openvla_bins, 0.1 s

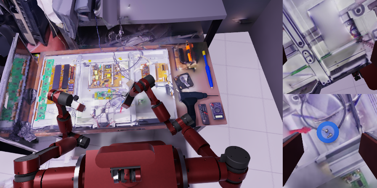R -99 37 1260, -30 25 92, 40 -84 36, 62. L -405 76 1181, 9 24 97, 90 39 -19, 91. Camera 1244, -1 -40 -92

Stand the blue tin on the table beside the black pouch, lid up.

127 131 136 127 128 127 172 128 128 128 128 128 128 255
